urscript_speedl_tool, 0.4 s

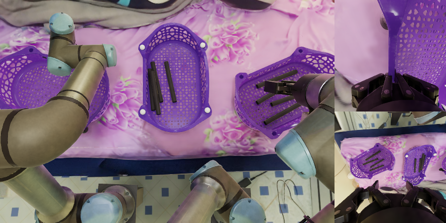R 313 609 239, 0 89 45, -100 -2 4, 88. L -456 957 479, -32 95 -1, -22 -8 -97, 5. Camera 1039, -1 96 26, 100 2 0

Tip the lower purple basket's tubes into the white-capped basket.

speedl(in_tool([0.000, 0.000, 0.000, 0.00, 0.00, 0.00]), a=5) # right
rq_move(0) # right
speedl(in_tool([0.023, -0.006, 0.083, -0.06, -0.01, 0.01]), a=5) # left
rq_move(253) # left
